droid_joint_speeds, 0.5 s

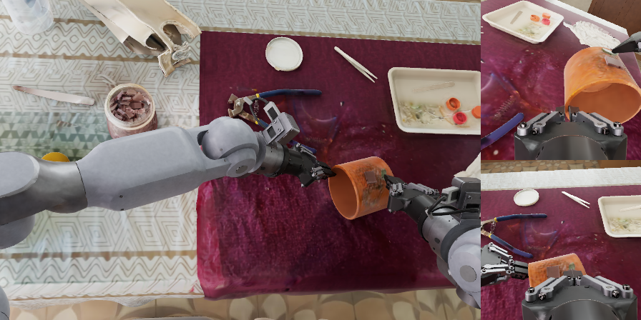R joints -151 19 109 127 100 -36 19, 414 -417 124, 67 2 -75, 2 -100 -1, 0. L joints -7 -85 62 -72 -81 27 8, 452 -342 36, 2 -83 -56, -92 -24 31, 7. Camera 161 -6 886, 35 -15 -93, -4 -99 14

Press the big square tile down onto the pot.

[0.00, -0.01, -0.02, 0.16, 0.10, 0.06, 0.20, 1.00, 0.00, 0.00, 0.00, 0.00, 0.00, 0.00, 0.00, 0.96]
